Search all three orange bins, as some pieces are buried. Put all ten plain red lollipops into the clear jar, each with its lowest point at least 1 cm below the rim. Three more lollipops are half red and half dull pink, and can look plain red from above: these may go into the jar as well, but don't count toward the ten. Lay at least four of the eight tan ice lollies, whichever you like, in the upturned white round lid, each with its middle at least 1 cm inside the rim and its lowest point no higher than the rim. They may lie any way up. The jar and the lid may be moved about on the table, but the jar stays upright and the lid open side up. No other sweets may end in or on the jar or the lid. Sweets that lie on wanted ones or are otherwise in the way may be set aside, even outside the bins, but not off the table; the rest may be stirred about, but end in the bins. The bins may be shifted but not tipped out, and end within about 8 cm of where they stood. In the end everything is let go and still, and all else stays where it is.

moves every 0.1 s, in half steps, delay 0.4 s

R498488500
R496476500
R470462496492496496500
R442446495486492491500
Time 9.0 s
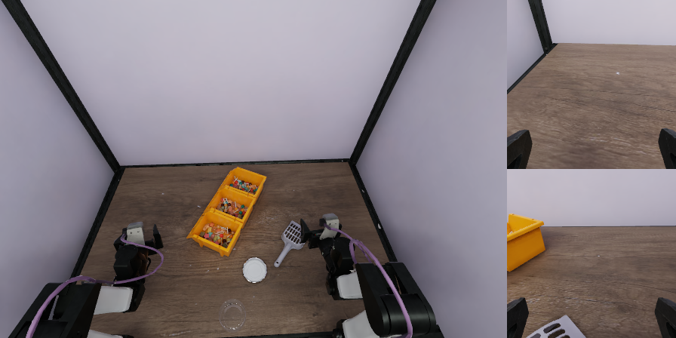C549 R556692358480517596598506519088 L403694349473522594596505526088

R394456492469486480500
R370476491455484472500
R351516484436480456500
R351546474427480446500
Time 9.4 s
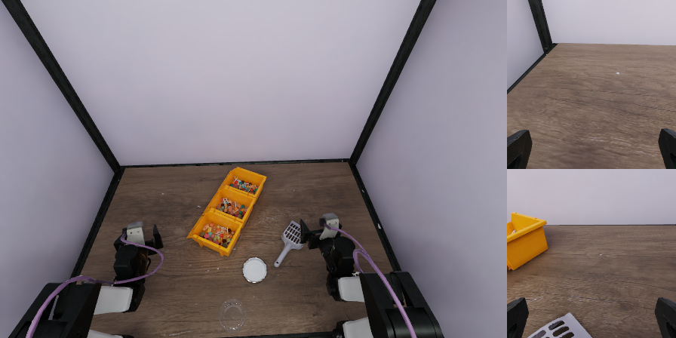C549 R552688356476519595597506523088 L403694349473522594596505526088

R355556470423476438500
R358554466426472434500
R360548462429466438500
R360538456433462442500
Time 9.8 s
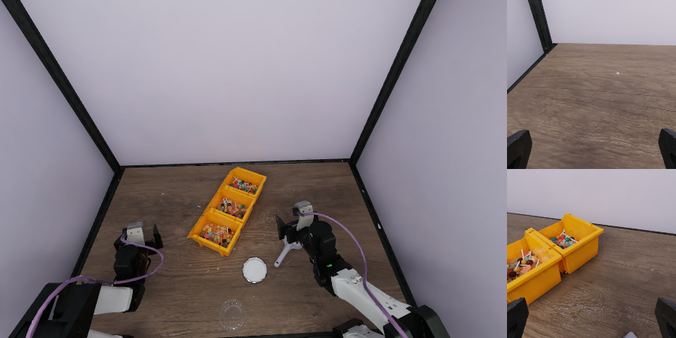C549 R524678355462537585591501540088 L403694349473522594596505526088

R368532453439462451500
R374526451440462457500
R408524453452468467500
R440520455459476474500
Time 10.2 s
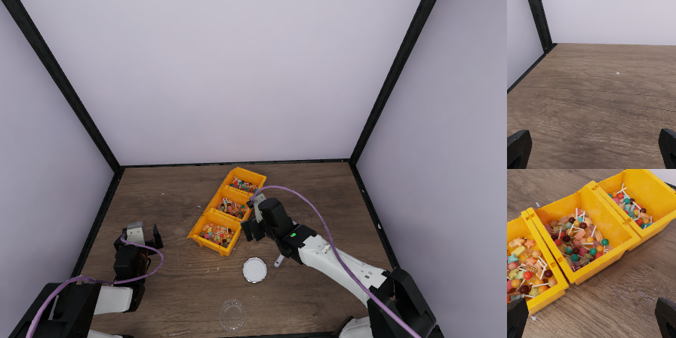C549 R496682353461570560581494559088 L403694349473522594596505526088

R484516459473486480500
R502506470483492487500
R507500480490494491500
R503494488496494496500
